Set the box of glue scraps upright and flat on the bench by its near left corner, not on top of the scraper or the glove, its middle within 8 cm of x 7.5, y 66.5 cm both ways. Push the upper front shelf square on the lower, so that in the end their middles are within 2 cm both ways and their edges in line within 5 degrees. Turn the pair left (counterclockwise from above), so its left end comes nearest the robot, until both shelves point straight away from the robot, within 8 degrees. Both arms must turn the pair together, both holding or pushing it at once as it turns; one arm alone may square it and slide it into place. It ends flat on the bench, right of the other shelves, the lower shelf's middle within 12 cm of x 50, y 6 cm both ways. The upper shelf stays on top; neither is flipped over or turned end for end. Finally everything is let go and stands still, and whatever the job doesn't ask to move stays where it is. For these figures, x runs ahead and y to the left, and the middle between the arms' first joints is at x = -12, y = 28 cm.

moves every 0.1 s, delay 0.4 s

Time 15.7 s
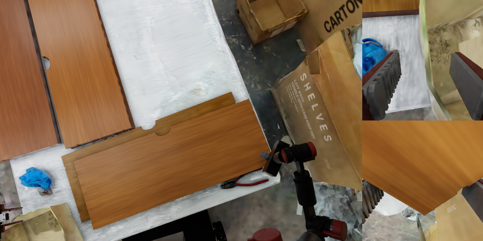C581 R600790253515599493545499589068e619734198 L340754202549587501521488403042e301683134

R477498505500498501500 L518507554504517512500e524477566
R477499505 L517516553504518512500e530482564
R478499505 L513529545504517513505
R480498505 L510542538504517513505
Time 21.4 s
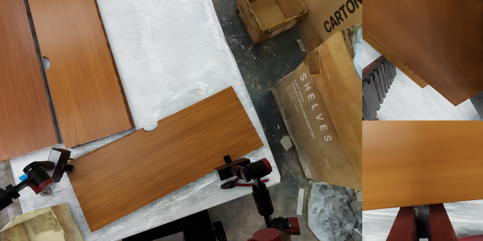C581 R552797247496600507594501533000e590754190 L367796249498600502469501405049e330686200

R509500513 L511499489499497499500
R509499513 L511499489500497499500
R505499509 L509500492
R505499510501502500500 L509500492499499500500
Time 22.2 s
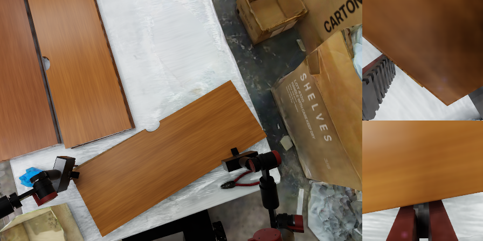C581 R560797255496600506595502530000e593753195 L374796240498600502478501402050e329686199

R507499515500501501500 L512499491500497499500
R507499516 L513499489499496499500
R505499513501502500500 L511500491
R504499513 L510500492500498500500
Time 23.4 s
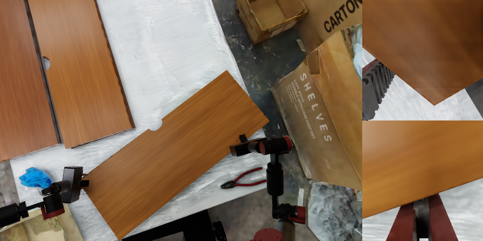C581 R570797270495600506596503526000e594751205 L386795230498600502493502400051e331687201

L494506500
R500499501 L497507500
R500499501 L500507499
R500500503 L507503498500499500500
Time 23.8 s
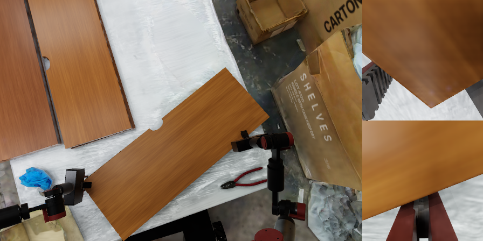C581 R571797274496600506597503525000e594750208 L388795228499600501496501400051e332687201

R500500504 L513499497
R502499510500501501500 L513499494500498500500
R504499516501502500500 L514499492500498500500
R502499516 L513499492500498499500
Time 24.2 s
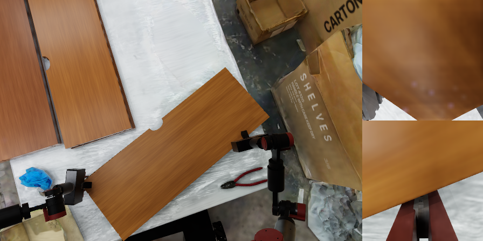C581 R571797274495600506597503525000e594750208 L388798228500600501496501400050e332689201

R501499516502501500500 L512499493500498499500
R501499518503501499500 L513499494500497499500
R500499518503502499500 L514500493500497499500
R499498515502501499500 L512500494500497499500
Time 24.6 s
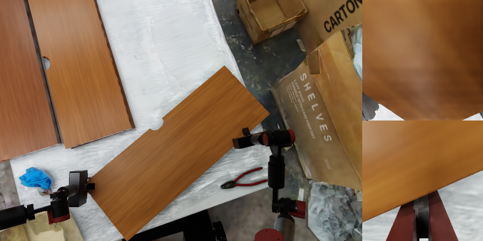C581 R573797277496600506597503524000e594749211 L391798226498600502501502400051e335690203

R498498517503501499500 L512499494500498499500
R498498518503501499500 L513499494500498500500
R498498518503501499500 L514499494499497499500
R498498517503501500500 L514499494500497499500
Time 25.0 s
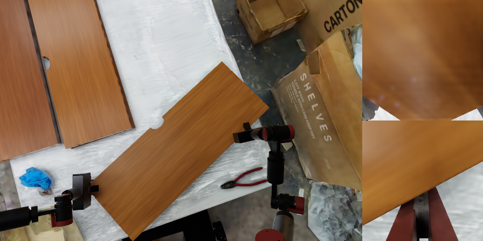C581 R574797284498600508598500521000e593749215 L395797223498600502506502400051e337691204

R497499513 L511500495
R496499513502500500500 L511500496500499499500
R492499518503500500500e493499509 L513499495500498499500
R485500527505499501500e489499512 L515499494500498499500
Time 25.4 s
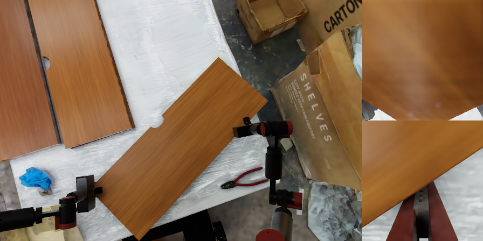C581 R575796291501599512598497519000e591748219 L400797220497600501511501401051e340692205

R480500532506499502500e486499515 L515500494500497499500
R489499519503500501500 L512500496
R467502541507497504500e480499520 L511500497500498499500
R468501534506497503500e483498518 L519499496500498497500e510500505
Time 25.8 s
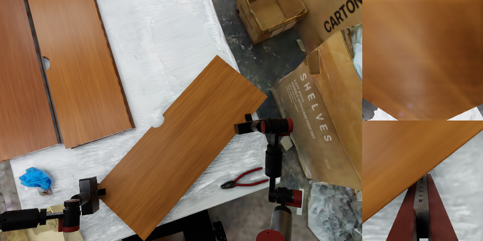C581 R577795295504599514598494517000e590747221 L403797218497600501514502401052e342693207

R486499526504500501500 L516499495500497498500
R463502545508497504500e479498521 L512499497
R500500500500500500500 L500500500
R500500500500500500500 L500500500
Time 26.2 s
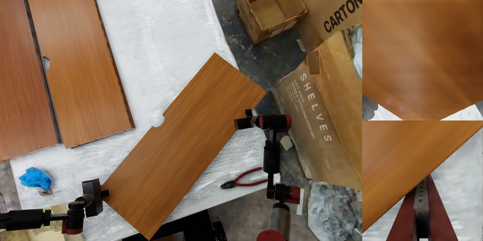C581 R579794298507599515599491514000e588746224 L407797216497600501518502402052e345694208

R508497493 L502500499
R505499497 L500500500
hold
hold
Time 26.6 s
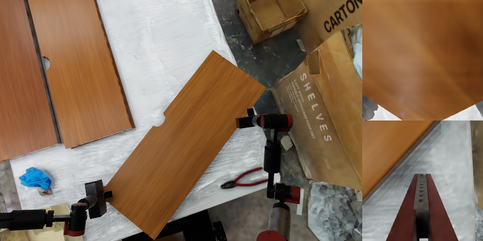C581 R580794300508598516599490513000e589746224 L410797215498600501520501402052e347694209

hold
R494503495499500503500 L496500499500502501500
R488506491499500506500 L491501499499503500500
R486507493499500507500 L492502500499503500500
R487506496499500506500 L494502500499503500500
R489504500 L500502500
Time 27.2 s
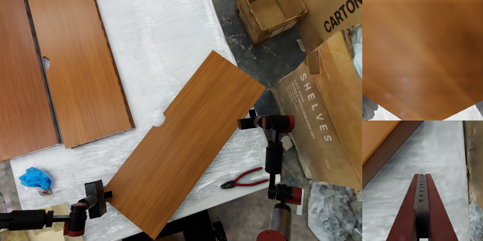C581 R581794298508599515599490513000e590746223 L410797215498600501519502402051e347694209

R491504504 L504502501
R495502503 L503501501
hold
hold
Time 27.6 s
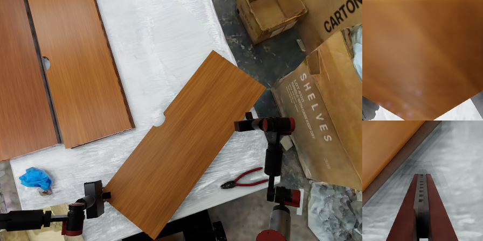C581 R576796296499599514599499513000e589748221 L409797215499600500514500401050e345694208

hold
R497499505501501499500 L502500501
R494498512 L505499502
R495499511501501500500 L506499502501500499500
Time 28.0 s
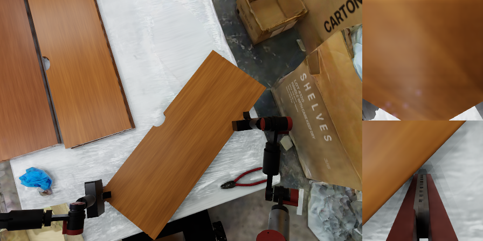C581 R574797297499599514599499513000e587748222 L409798215499600500514500401050e346694209

R496498514503502500500 L506499502501499499500
R497498518504502499500 L506499502500497500500
R497498519504502499500 L507499502
R497498518504502499500 L507499502500497500500
R496498518504502499500 L507499503500497500500
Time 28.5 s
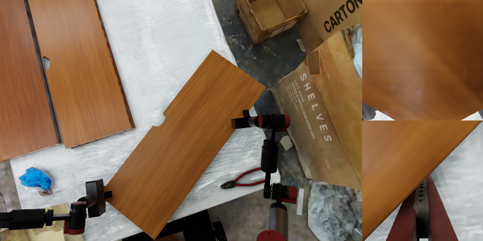C581 R573797299501599514599497510000e585747224 L410798216499600500514500401050e347694209

R496498517504502499500 L507499503500497499500
R496498518504501500500 L508499502501497499500
R496498519504501500500 L508499502501497499500
R495498519504502500500 L508499502500497499500
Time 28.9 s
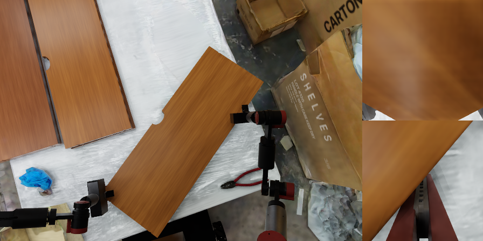C581 R573797306505598518600494507000e583747227 L412798216498600500518500402050e349694210

R496498512 L507499501
R496498513503500500500 L507499501500499500500
R495498517504501500500 L508499502500498500500
R494498518504501500500 L509499502500497499500
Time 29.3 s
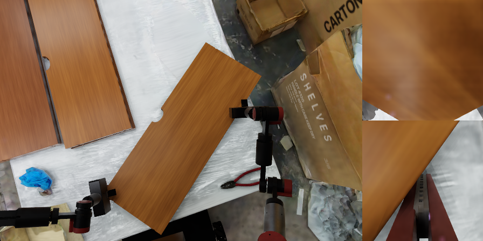C581 R572797313507597523600492504000e581746230 L415797217498600500523500403051e351695211

R493498518504501500500 L509499501501497499500
R494497518505501500500 L509499501501497499500
R493498518505501500500 L509498501500497499500
R495499513 L507499500
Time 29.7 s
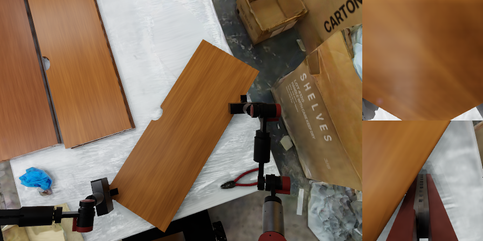C581 R572796319508596527600491501000e579745233 L417797217498600499526500403051e354695212

R495498513503500501500 L507499500500498500500
R493497517504500501500 L510499500500497500500
R492498518504501500500 L510499500500497499500
R492498518504501501500 L510498500500497499500
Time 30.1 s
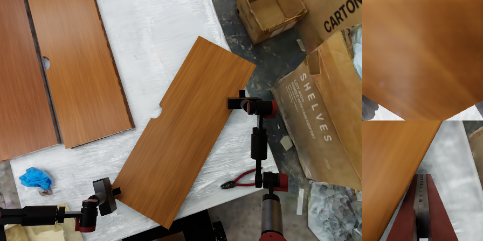C581 R571796326510594532600490498000e576744235 L420797217498600500530500405051e356695212

R492497517504500501500 L510498499501497499500
R491497518505500501500 L510499499501497499500
R493498512503500501500 L508499500
R493498512503500501500 L510499499500498500500
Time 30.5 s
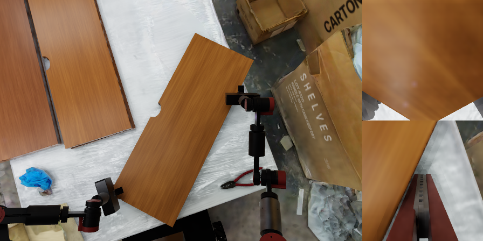C581 R569796332511593536599490496000e574742238 L423797217498600500534500406051e359696213

R491498516504500501500 L511499499500497500500
R490498517504500501500 L511499497500497499500
R492498512503499501500 L509499499
R492498512503499501500 L510499498500498499500
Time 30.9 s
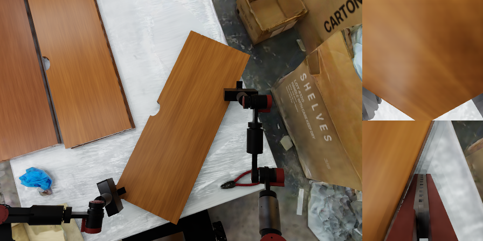C581 R567795338511591540599491495000e572741240 L426796217498600500539501408051e361696214

R491499515504500502500 L512498497500497499500
R489498517504500502500 L513498496500497499500
R491498511 L509499498
R491498511503499501500 L510499497500498499500
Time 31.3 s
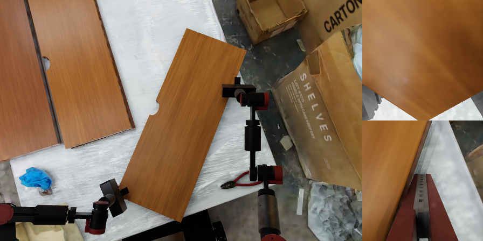C581 R565795344511589544599491494000e570740242 L429796216498600500543501410051e365697214

R489498515505499502500 L513499495500496500500
R487497515505499502500 L514499495500496500500
R490498510503499501500 L511499497
R490498510504499502500 L512499496500498499500
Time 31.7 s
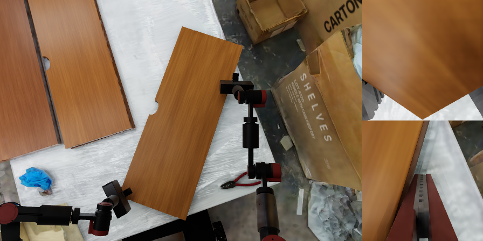C581 R563795349510587548600492494000e568738244 L433796215498600500547501412051e368698215

R488498513505499502500 L515499493500497499500
R486498513505499502500 L516498492500496499500
R488498508503498502500e496500500 L508498494
R501497502 L500498496
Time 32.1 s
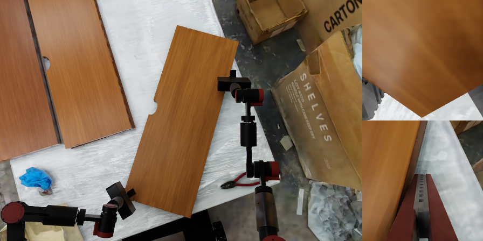C581 R560795354508584553600494494000e566737245 L437795214497600500553502415051e372699215

R505498499 L498498498
R506498499 L499498498
R507498499 L499499498
R506499500 L500499498
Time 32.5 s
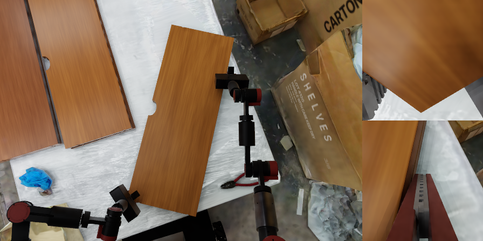C581 R557793359506581558600496495000e565737245 L441795211498600501556501417051e375699215

R504499501 L503499499
R504486500 L501487499
R506474498 L497474498
R503484499 L498483499
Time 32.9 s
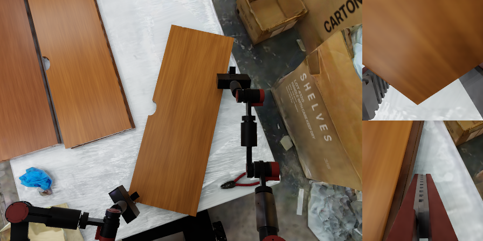C581 R559792359505581558600496496000e567737245 L441794210499600501556501417051e374699215

R501497502 L499496500
R500499503
R500499503
R500500500
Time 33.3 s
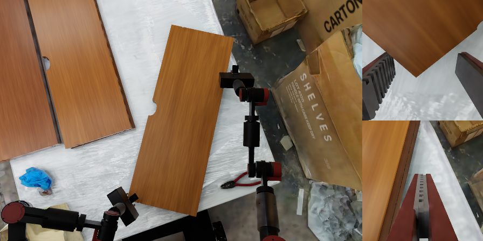C581 R561786358505581558600496496000e568737245 L441788209499600500556501417050e374696216

R500500500
hold
hold
hold
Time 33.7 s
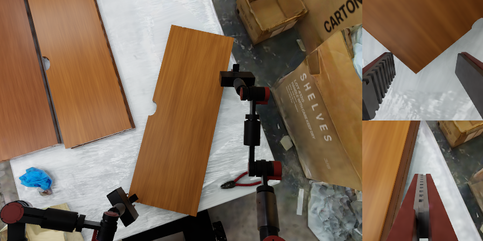C581 R561785359505581558600497496000e568736246 L441787209499600500556501417050e374695216

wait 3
R497502488497501501500 L499504500
R495505476494502502500 L498508500
R491509459491504504500 L498511500
R488511445488505505500 L497513500500501500500
R487513440486505506500 L496514500
R487513439486505506500 L496514500500501500500
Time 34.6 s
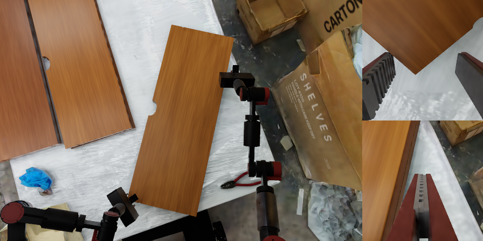C581 R560786356505583556600497495000e568737245 L441788209499600500555501417050e374696216

R487512439486505506500 L498512501
R487512439486505506500 L500509501
R488510452489504504500 L502506501
R490508464491503503500 L503504502
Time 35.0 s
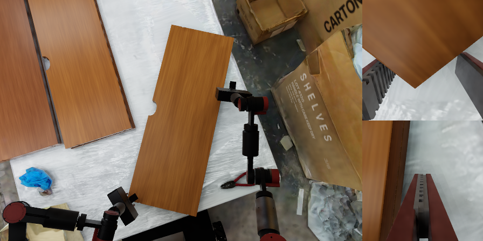C581 R555790332501592539599504487000e568743237 L440794209499600500554501416050e373699215

R488506481495502502500 L503503503
R486505495 L504502503
R492503500 L503501501
hold
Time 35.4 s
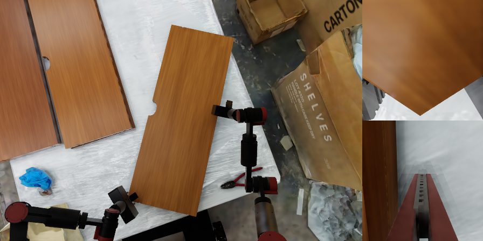C581 R550795309496598522597508479000e567748230 L439797210499600500554501416050e373701215

hold
hold
R495499502 L502499503500501500500
R489498505501501500500 L506497506
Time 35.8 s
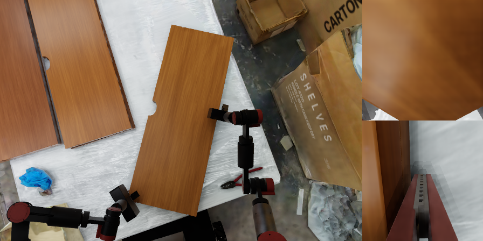C581 R545797306495598519597509478000e565749229 L440798211499600501554501416050e374701215

R488498507 L509497507
R492498512502500500500 L509498508
R493498517504499501500 L509498509500499499500
R479498529507496502500e491495510 L509498510501497498500
R491496517504499501500 L506498508
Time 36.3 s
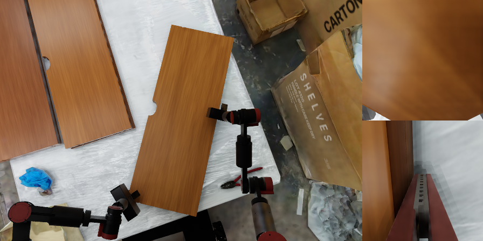C581 R545797307497598519597507476000e564749229 L441798211498600499554501416050e375701215

R470496534508495504500e490493512 L506498507
R470491533507496505500e491492514 L508498509500498500500
R466492532508494504500e488492514 L508498510500497500500
R487496522506498502500 L508498509501497499500
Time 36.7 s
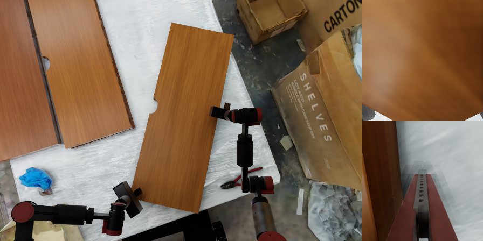C581 R547796310500598520597505477000e564748230 L444798214498600499555500416051e378701215

R455493546512493507500e485491515 L508498508501497499500
R460488536508495506500e488490516 L508497510501496499500
R483495526506497502500 L509497510501497499500
R458492537509494507500e487491513 L507498505
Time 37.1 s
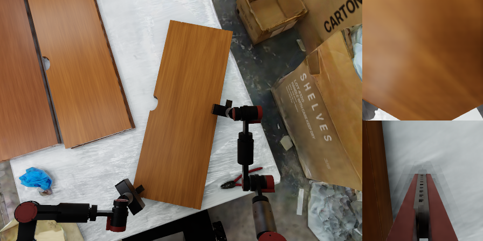C581 R549796314502597523598503479000e564747232 L446797217498600498557500418051e381701215

R486495519504498502500 L507499506500498500500
R454489543511493507500e488489516 L508498507500498500500
R464489536510495505500e493491512 L510498508501497499500
R449490548512492508500e487487518 L508498508501497499500
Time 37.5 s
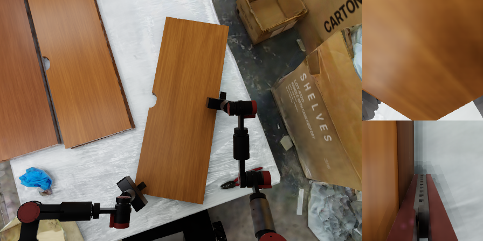C581 R548796321502596528598503483000e561745235 L448796220498600499561500421051e383700215

R454491544510493507500e487488517 L509498508501497499500
R450484539510492507500e485488517 L510498509501497499500
R474492526507495504500 L509498508500497499500
R500500500500500500500 L500500500500500500500
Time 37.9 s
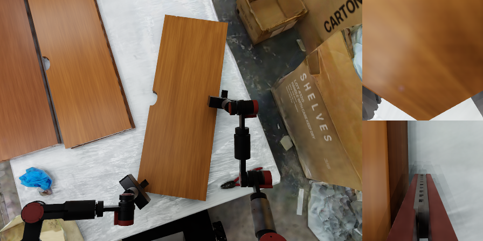C581 R547796327501595532599503486000e562745236 L451796222498600499563500422052e386700215

R500500500500500500500 L500500500500500500500
R489500508502498502500 L502499502
R497500502
hold
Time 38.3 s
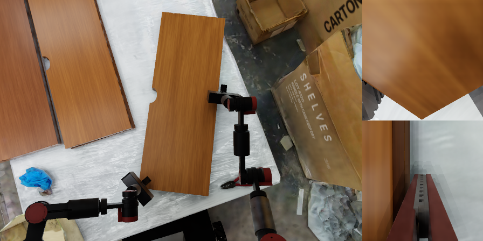C581 R549795332503593536599502487000e561743238 L454795225499600499566500425051e389700215

hold
R502500498499500503500 L494504497501502500500
R505501496499499507500 L488508494501505499500
R500503497499500505500 L495508499500504499500
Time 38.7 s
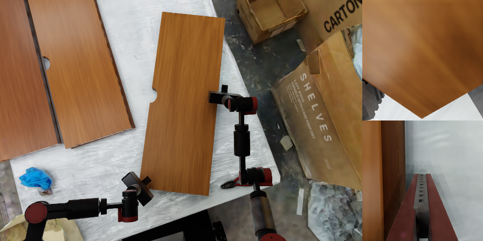C581 R548795332502593537599502487000e562743238 L454795225498600499566500425051e388700215

R493504499 L502506504
R494502500 L502503502
hold
hold
hold
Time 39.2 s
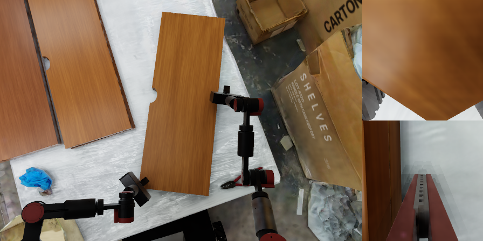C581 R548796331496594535599508488000e563744237 L452797225500600500563500422050e386701215

R494500500501501501500 L501499501
R488499502 L503498502
R487499504501501501500 L505498503501501500500
R489499504501502502500 L505499503
R489498509502500502500 L504499504500498500500
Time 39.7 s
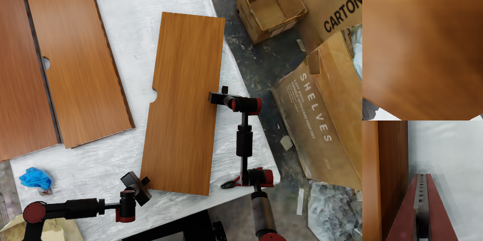C581 R546796331496593535599509487000e562744237 L452798225500600500563500422050e387701215

R487497514503497501500 L504498504500497500500
R471496522505495503500e489493509 L504497504501497500500
R467495523506495504500e489493509 L504497504501496500500
R460494525506493504500e486492510 L505497505500496499500
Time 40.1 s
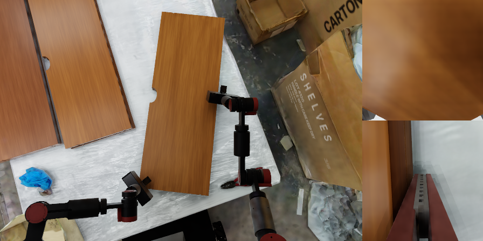C581 R546796332498593536599508485000e561744238 L453798225499600500562501421050e388701214

R477495519504495501500 L506496506501496499500
R440495536508490506500e479487516 L505497504501496500500
R444489527507492506500e484489513 L506497505501496499500
R471494520505495504500 L506497504500497499500
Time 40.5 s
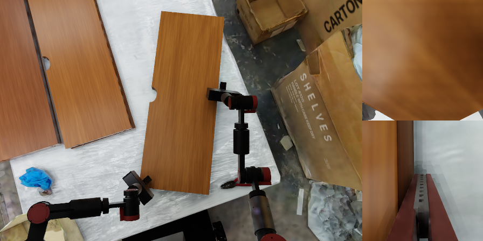C581 R548796335500592539599506486000e560742240 L454797226498600499565501424051e390701214

R435491535509490510500e482488513 L507497502500497500500
R500500500500500500500 L500500500500500500500
R500500500500500500500 L500500500500500500500
R513499493499502498500 L502499501
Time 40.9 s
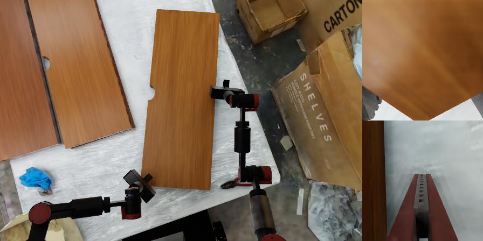C581 R547795341501591542600503491000e560741241 L456796228498600500570501428051e391701214

R507500498
hold
hold
hold
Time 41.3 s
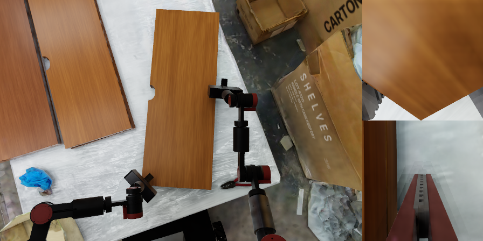C581 R549795341503591542600502491000e560741241 L457796228498600499570501429051e392701214

R494500509502498504500 L495503496500502499500
R488499518504496509500 L489506490501505499500
R487501513503498506500 L495506495501504499500
R486503506 L502505503
R491502503 L503503503
R498500501
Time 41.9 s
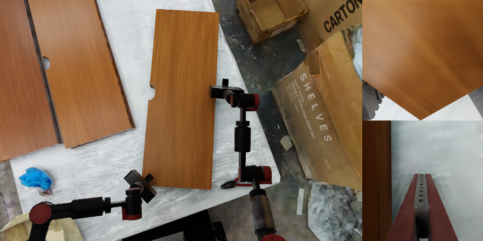C581 R548796342498590543600506492000e560741241 L456796227499600501569501427051e391701214

hold
hold
hold
R494499501500501501500 L501499500
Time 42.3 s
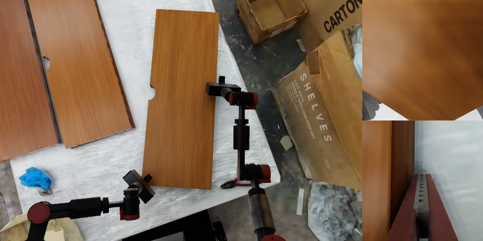C581 R544796345494589545599509494000e559740242 L455798227500600501568501426050e390702214

R488499502500502502500 L503499501
R487498503501502502500 L505499503499501500500
R488497504 L505498503
R490498505 L504499501
R491498506501500501500 L503499502500499500500
R492498507502499501500 L505499502
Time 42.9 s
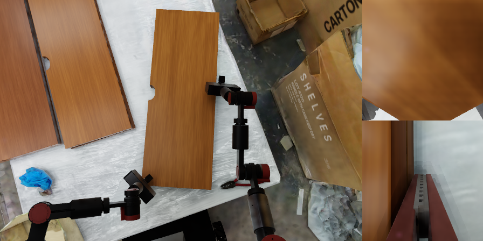C581 R544796346496589545599509491000e558739243 L456798228499600501567501426050e390702214

R492498507502498501500 L505499502500499500500
R491498507502498501500 L505499502
R491498507 L506498501501499499500
R492498507502499501500 L506498501
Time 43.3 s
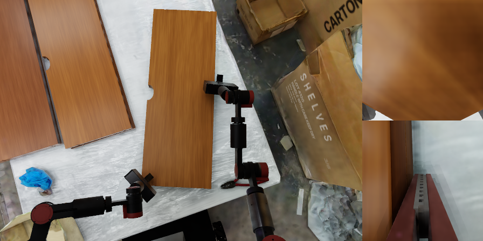C581 R542797347496589545599509491000e557738244 L456798228498600499568501427050e392701214

R492498507502498501500 L505499502500499499500
R491498508502498502500 L506499501500499499500
R491497508503498502500 L506498501500499499500
R492498507503498501500 L506498501
